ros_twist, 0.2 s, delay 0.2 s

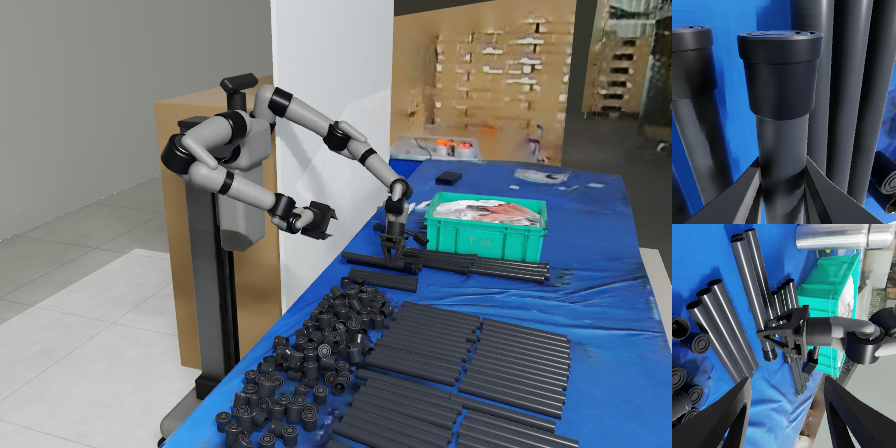R 338 -110 216, 28 83 -48, 18 44 88, 46. L 481 58 49, -3 -28 -96, -9 -96 28, 24. Camera 898 -1663 826, -31 89 -34, 94 33 0

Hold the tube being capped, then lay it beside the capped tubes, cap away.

right_twist: {linear: {x: -0.002, y: 0.001, z: -0.003}, angular: {x: 0.00, y: 0.00, z: 0.00}}
right_gripper: {position: 0.048}
left_twist: {linear: {x: 0.000, y: -0.003, z: 0.000}, angular: {x: 0.00, y: 0.00, z: 0.00}}
left_gripper: {position: 0.010}
